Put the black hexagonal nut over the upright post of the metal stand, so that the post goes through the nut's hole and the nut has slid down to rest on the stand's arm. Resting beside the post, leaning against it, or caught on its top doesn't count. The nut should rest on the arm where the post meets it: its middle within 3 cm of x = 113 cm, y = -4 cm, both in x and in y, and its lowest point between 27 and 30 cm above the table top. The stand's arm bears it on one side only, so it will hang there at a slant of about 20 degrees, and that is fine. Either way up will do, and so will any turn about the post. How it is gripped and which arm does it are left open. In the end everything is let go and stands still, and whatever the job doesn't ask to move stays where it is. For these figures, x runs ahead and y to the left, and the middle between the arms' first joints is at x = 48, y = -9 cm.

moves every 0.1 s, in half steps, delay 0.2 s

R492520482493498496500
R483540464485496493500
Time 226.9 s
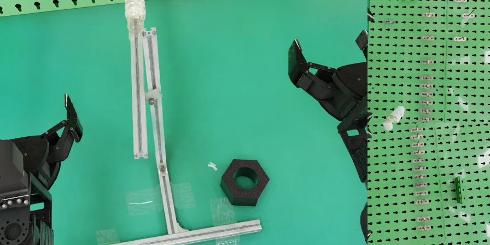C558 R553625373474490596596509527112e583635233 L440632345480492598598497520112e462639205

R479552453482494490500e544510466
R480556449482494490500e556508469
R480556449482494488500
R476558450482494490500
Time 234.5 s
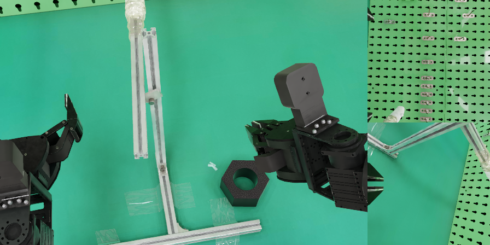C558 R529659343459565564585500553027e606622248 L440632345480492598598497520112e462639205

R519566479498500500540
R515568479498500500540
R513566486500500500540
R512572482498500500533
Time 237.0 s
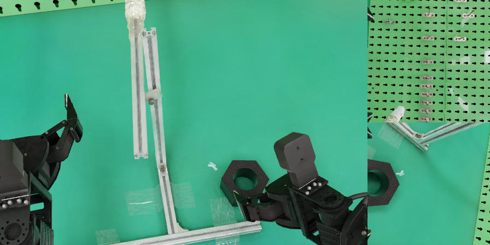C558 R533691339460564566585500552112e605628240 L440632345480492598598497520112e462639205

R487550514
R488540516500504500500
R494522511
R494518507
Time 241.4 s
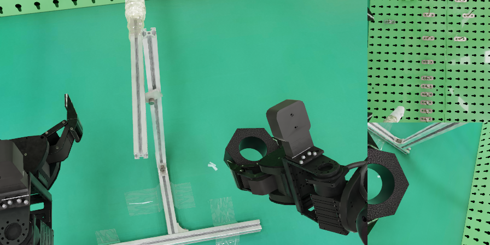C558 R529670343460566564585501553085e606622248 L440632345480492598598497520112e462639205

R492374510504496501490
R488376510504496501490
R479374510503494503490
R475374511503494503490
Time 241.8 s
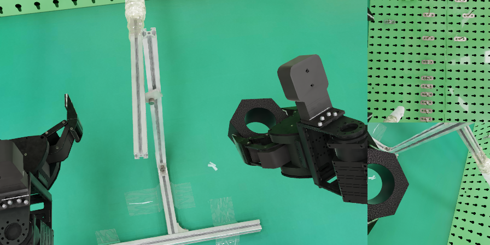C558 R528647344458565563583500555085e606617254 L440632345480492598598497520112e462639205

R468374514504494501490
R463374513503494503490
R452380516502494502490
R443386519502494502490
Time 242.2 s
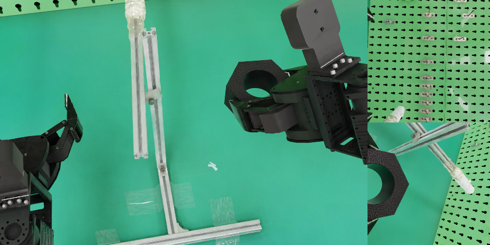C558 R524625345456565562581500558085e600610264 L440632345480492598598497520112e462639205

R424396521502494502490e449420557
R413408523502494502490e454410552
R419440524502494498490
R422460522
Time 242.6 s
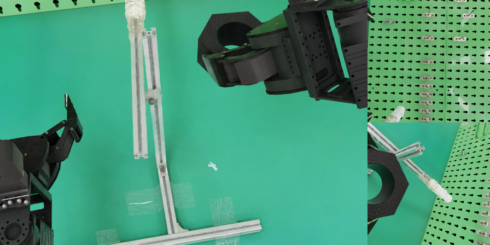C558 R511607349453565560579501561085e589598273 L440632345480492598598497520112e462639205

R427478515
R449484508502496500490e486456516
R458492505e499458514
R472500515
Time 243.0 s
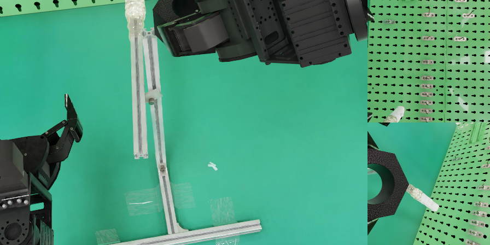C558 R497601352451564559578502563085e581588277 L440632345480492598598497520112e462639205

R467502511
R466500505
R471500502e492474507
R477500501e499472506
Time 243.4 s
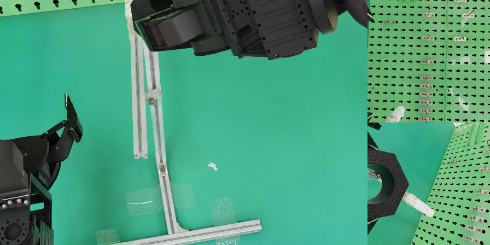C558 R492602355452564559578500563085e579583279 L440632345480492598598497520112e462639205

R488500508
R488498508
R483498503
R480500500
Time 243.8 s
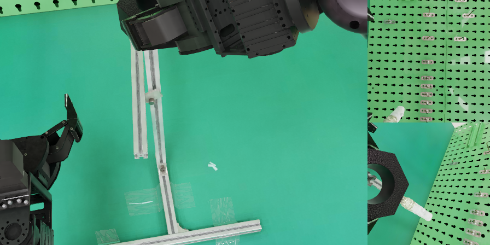C558 R489602356452564560578500563085e578580280 L440632345480492598598497520112e462639205

R486500499e499480504
R492498498e505482503
R503496505
R503498505
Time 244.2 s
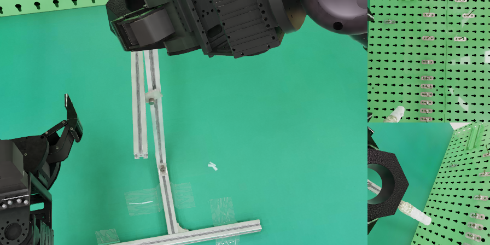C558 R486602355451564559577501563085e577578280 L440632345480492598598497520112e462639205

hold
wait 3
R500512498
R500524498
R501544496
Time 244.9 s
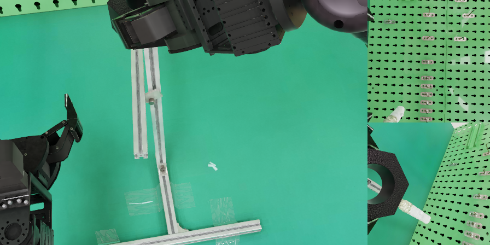C558 R486602356452564560578500563085e577578280 L440632345480492598598497520112e462639205

R501554496
R501570496e515524495
R499578496e513526495
R503564497
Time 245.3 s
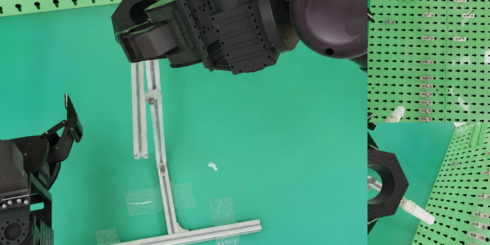C558 R486611356451564560578501563085e579582279 L440632345480492598598497520112e462639205

R501562496
R499568496
R501566494
R501552494
